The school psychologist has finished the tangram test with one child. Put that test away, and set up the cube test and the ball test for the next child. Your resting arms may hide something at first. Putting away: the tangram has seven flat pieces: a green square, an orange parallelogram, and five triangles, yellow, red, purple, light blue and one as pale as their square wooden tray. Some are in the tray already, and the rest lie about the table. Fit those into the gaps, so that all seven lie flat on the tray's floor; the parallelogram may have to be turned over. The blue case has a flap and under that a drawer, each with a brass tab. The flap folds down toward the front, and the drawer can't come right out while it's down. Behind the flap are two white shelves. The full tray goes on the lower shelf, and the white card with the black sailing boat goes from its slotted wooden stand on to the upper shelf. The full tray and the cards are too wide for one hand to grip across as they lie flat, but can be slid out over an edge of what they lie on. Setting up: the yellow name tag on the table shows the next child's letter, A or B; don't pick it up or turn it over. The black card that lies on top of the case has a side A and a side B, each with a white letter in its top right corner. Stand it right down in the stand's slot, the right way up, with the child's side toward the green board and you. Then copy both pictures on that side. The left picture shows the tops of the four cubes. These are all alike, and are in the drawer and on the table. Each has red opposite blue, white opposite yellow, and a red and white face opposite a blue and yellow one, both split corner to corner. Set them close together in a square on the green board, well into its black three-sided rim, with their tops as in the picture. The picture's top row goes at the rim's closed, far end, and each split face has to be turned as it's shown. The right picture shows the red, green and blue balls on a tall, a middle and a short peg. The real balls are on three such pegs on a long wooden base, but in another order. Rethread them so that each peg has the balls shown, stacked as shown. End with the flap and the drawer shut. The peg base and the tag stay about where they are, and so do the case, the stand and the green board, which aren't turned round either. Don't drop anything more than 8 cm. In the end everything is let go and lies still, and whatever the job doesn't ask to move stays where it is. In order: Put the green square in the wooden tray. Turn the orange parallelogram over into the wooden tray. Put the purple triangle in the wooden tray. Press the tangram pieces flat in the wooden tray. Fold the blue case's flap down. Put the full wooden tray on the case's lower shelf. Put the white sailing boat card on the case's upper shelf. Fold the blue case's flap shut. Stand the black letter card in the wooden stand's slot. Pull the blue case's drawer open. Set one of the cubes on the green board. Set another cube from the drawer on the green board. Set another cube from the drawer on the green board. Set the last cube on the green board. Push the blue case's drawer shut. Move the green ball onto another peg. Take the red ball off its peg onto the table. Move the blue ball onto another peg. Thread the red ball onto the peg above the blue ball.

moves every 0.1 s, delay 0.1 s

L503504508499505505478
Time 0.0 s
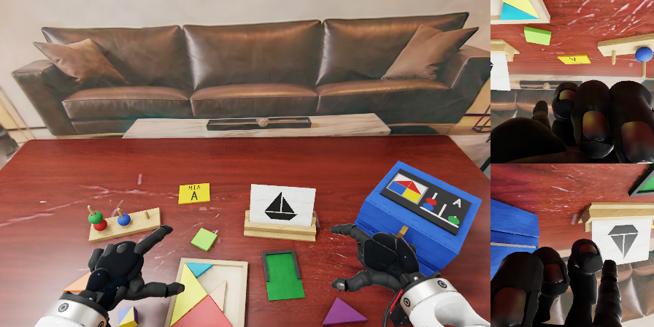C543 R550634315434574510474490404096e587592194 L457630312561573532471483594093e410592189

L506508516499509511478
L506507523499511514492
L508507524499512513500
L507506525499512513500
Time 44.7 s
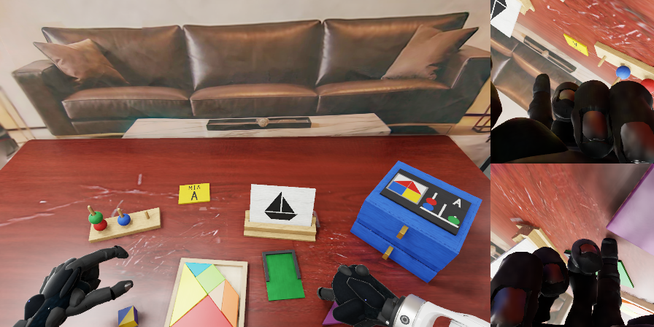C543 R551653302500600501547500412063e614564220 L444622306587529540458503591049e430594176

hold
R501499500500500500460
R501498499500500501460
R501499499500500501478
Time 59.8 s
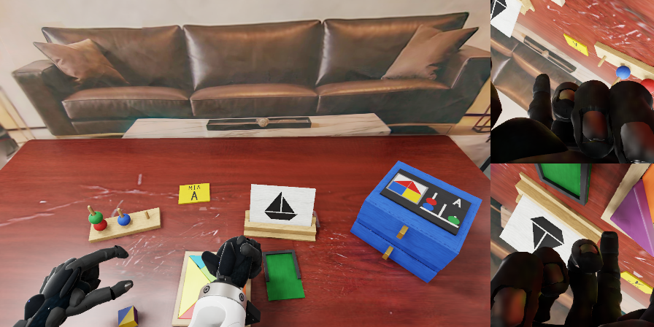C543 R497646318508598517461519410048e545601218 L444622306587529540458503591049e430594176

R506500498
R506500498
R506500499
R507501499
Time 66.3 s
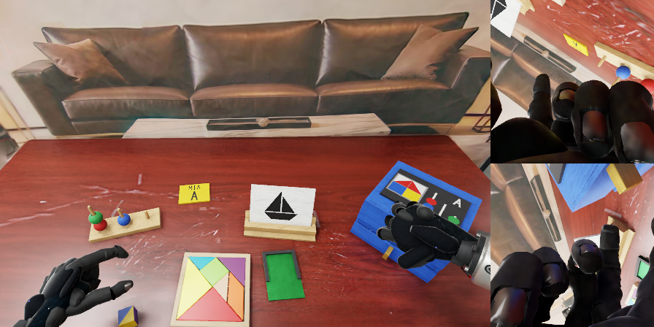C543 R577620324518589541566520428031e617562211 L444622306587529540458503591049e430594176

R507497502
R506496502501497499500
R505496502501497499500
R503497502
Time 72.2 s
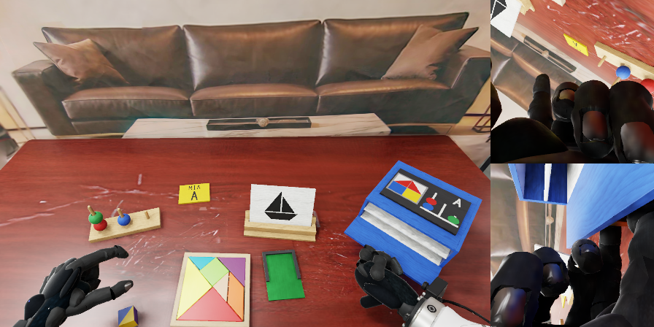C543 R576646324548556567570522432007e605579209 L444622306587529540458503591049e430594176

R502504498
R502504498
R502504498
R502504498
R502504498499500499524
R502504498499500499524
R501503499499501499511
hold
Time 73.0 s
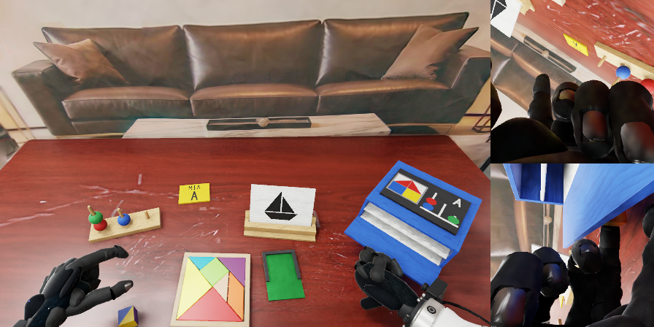C543 R576647323549556567570521431024e605579209 L444622306587529540458503591049e430594176

hold
hold
hold
hold
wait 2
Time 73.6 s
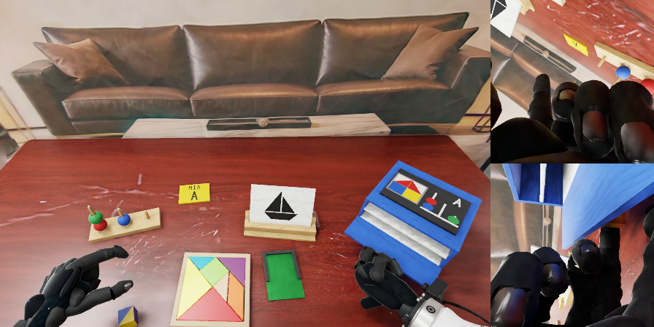C543 R576647323549556566569520431024e605579209 L444622306587529540458503591049e429594177

hold
R501500500500500500514 L502503500502503507489
R501500500500500500514 L504505501505505514489
R501500500500500500507 L506506503506506515500
L506506503506506515500
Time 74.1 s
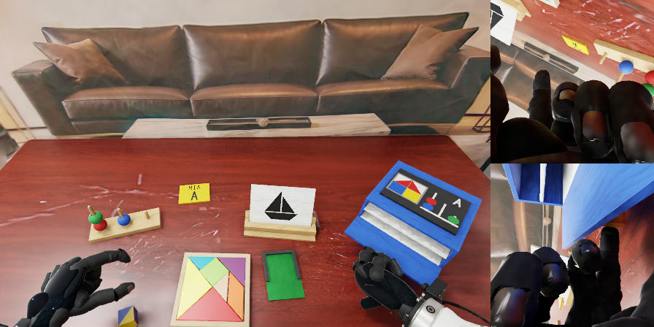C543 R576647323549556566570520431036e605579209 L445623306584539537462493592040e428594177

L506505503505506516500
L506505503505507516500
L506504503506507516500
L505505503506506516500
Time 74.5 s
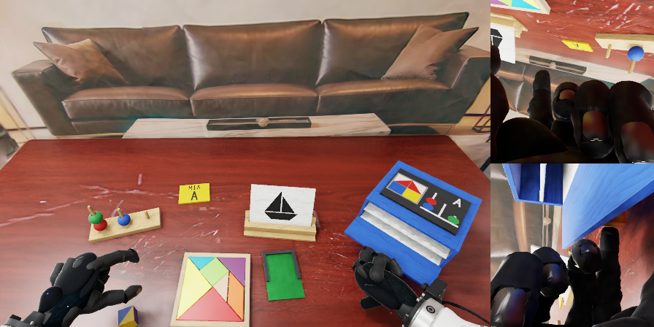C543 R576647323549556566570520431037e605579209 L447626307576555534474478594040e424594179

L506506502506506516500
L506506503506506516500
L505505503506506515500
L505505503506506515500
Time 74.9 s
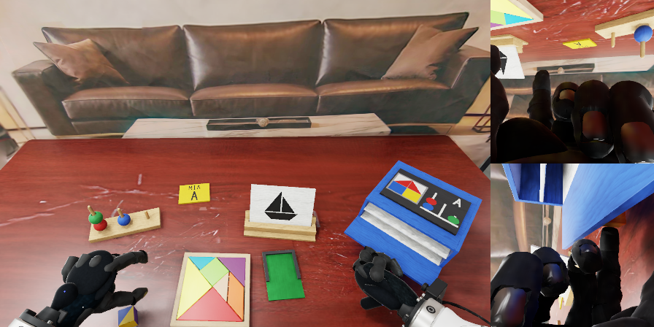C543 R576647323549556566570520431037e605579209 L449628308564569533489466593040e420594181

L505506503505506516500
L506506503505507516500
L506504503506507516500
L506504503506506516500
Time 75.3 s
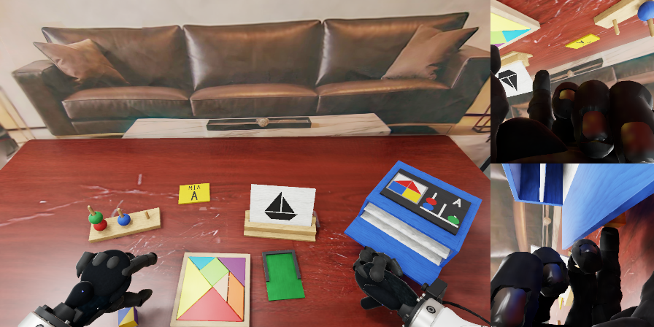C543 R576647323549556566570520431037e605579209 L451631309549580534506458590040e416593183

L506505502506506516500
L507504503506507516500
R488499490500498501500 L506504503506506514500
R477497481499497501500 L505503503506505513500
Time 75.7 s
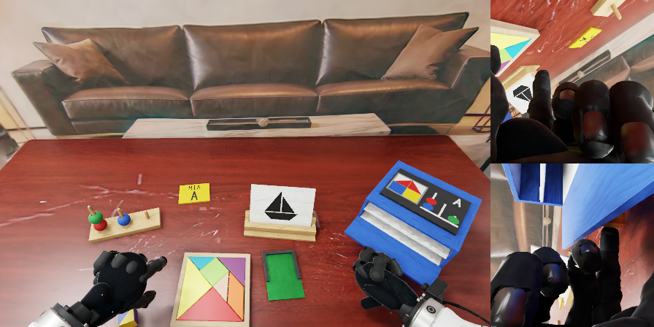C543 R576647323549556567570521431037e605579209 L453634310532587538525454585040e412592186

R476498481499497501500 L504503501504504510500
R472495491497494502500 L504503501503504509500
R467491500496491502500 L504503502503504510500
R462486505496489502500 L504502503504504510500
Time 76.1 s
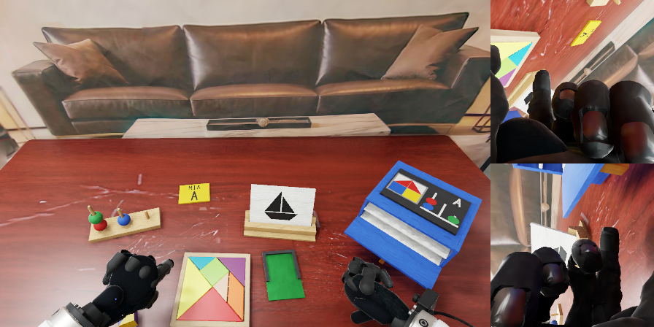C543 R566646317544560567574519435037e606578207 L455636310521589541537454581040e410592188

R475490504498493502500 L503500502503503506500
R475492504498492502500 L503501502502503506500
R468494503496490502500 L503503502503503509500
R462490505496489503500 L504503502504504510500
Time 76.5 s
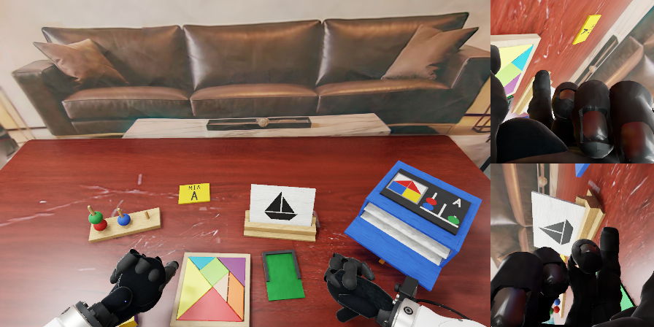C543 R555643318534564569581518444037e606578210 L456636311512589544546456577040e408592189

R474492504498493502500 L503502501503503506500
R474494504498493502500 L502502502503502507500
R467496503496490503500 L502503502503503510500
R461494505496489503500 L504503501503504510500
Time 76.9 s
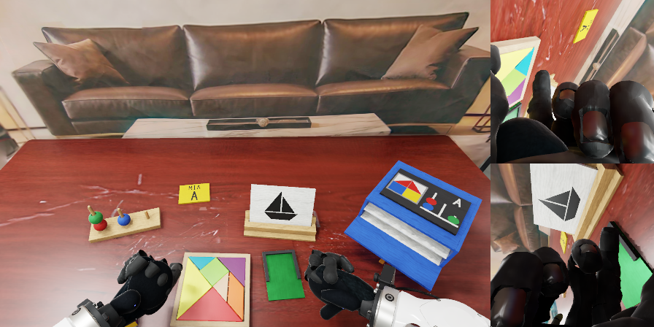C543 R543641319523569569587518454037e604579214 L457638311503588548554458573040e407591191

R476496505498493501500 L503501501503503506500
R476497504497493502500 L504501502503503506500
R469500504495490502500 L503503502503503509500
R461497505496489503500 L503504502504504510500
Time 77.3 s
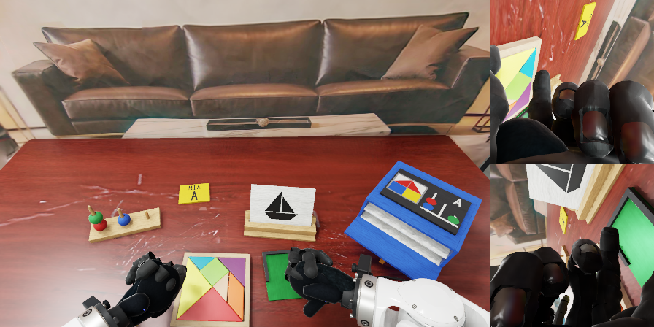C543 R532641320512573567592518464037e601582220 L458639312495586551562462569040e406591193

R476497505498493502500 L503502501503503506500
R476499504498493502500 L502502501502502507500
R470502504496491502500 L503503502503503510500
R464500504496489502500 L505502502503504509500
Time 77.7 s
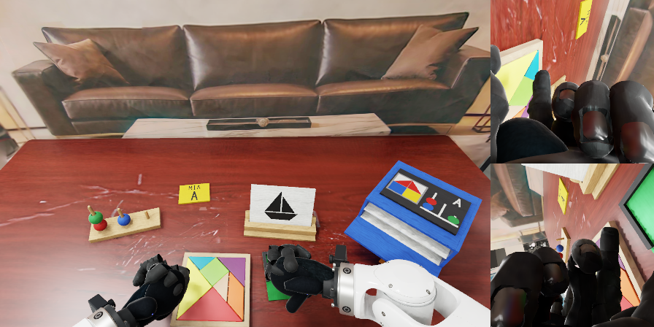C543 R520641321501577564595520475037e596584227 L459640312487582555569468565040e405591194

R476499505498493501500 L503502502502503506500
R481501504498495501500 L501502501502502505500
R481504502497494501500 L501502501502502506500
R481503503498494501500 L502502501502502505500
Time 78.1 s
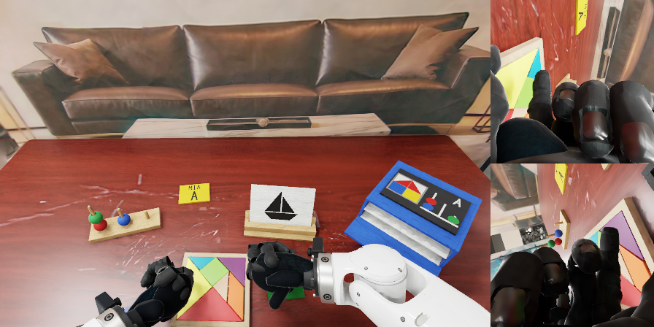C543 R510641322493580560596521484037e590586234 L460641312482579559574472561040e404591196

R485501503499496501500 L501502501501502504500
R488501502499497500500 L500502501501501503500
R490501502499497500500 L500501501501501503500
R491501502499497500500 L501501501
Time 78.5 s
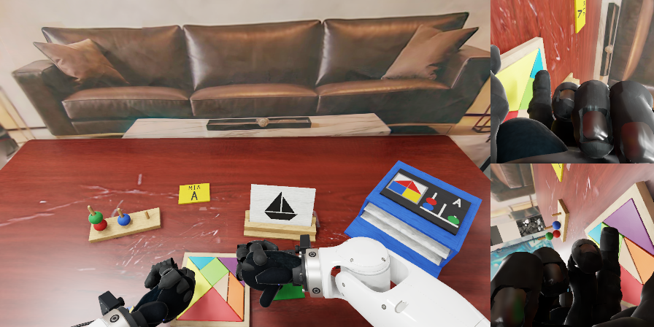C543 R505642322489581558597522489037e586586238 L461642313479577561577475558040e404591197

R492501501 L501501501501500502500
R492501501499498500500 L500501501501500503500
R492501501499497501500 L501501500501501502500e496498504
R494500502 Le496498504
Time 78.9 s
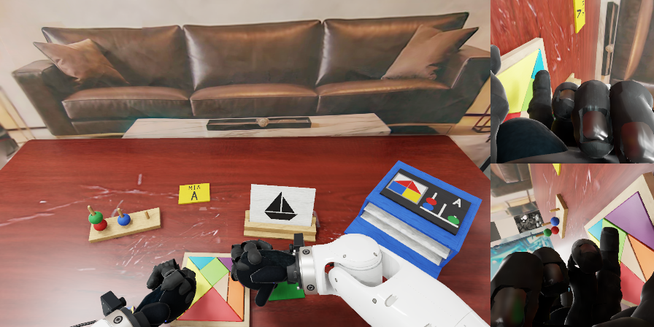C543 R502643323486582556597522492037e584587240 L461642313477575562578477558040e404591198

R496499501
R498499501
R498499500
R498498500
R498498500
R498499501
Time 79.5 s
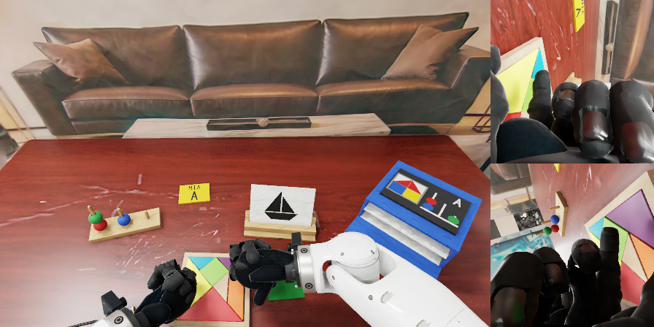C543 R501643323485582556597523493037e583587241 L461642313477575562579477557040e403591198

hold
hold
hold
hold
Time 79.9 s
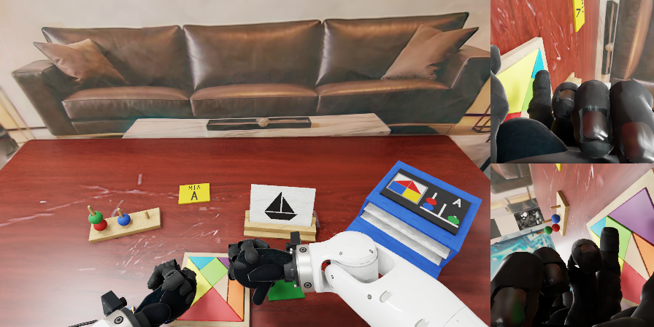C543 R500643323485582556597523493037e582587241 L461642313477575562579477557040e403591199

R500509500 L502509500
R498518500 L503518500
R498517499 L503518499
R499511499 L502512500
R499507500 L503508500
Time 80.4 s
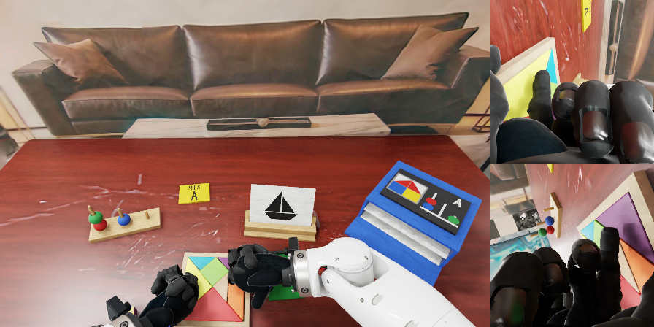C543 R500648323485582556597522493037e580588242 L461648313476575562579477557040e405592199

R497507500 L503507500
R495504500 L505503500
R494501500 L507502499
R493500498 L508502499
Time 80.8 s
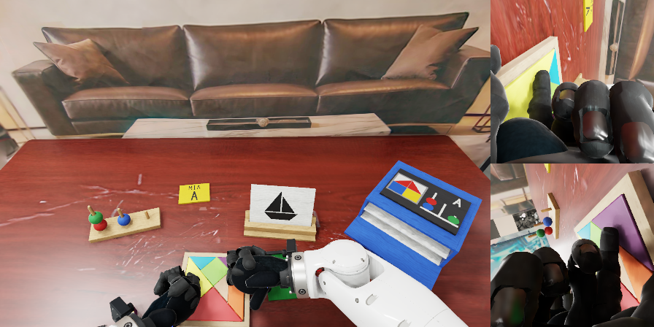C543 R499650323485582556597523493037e578588242 L462649313476574563579477557040e406593200

R492500498 L509502499
R492499497 L509501500
R491498496 L510500500
R490498495 L510500499
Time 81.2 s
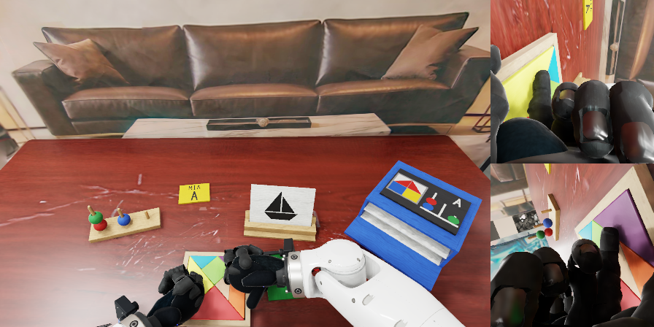C543 R498650324487582556597522491037e578588243 L464649314475574563578477558040e407593200

R488498493 L512500498
R486497492 L514499498
R485498491 L514499498
R486498491499497502500 L513499497
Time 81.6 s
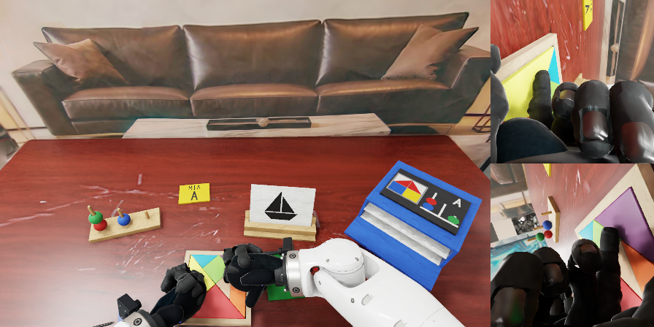C543 R498650325488582557597521490038e578588243 L464649315474574562578478559040e408594201

R486498490499497502500 L512499497
R486498490499497502500 L512499497
R486498490499497502500 L512499496
R486498490499497502500 L512499496
R486498490499497502500 L512499496
R486498490499497502500 L512499496
R486498490499497502500 L512499496
R486493490499497503500 L512495496
R486488490499497503500 L512490496
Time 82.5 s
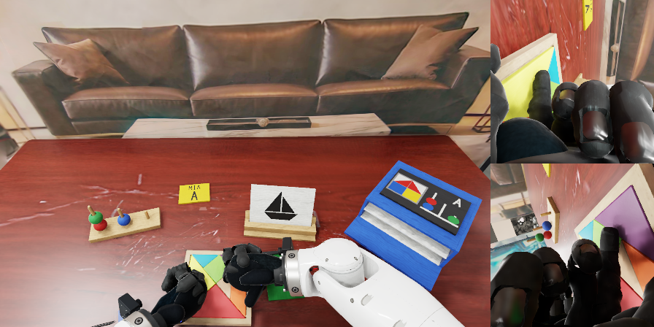C543 R498650325489582556598520490039e578588242 L465649315474574562578479559040e408594201

R486482491500497503500 L511483497
R486477493500497503500 L510478498
R486483493500497503500 L510483499
R486490493500497503500 L510491499
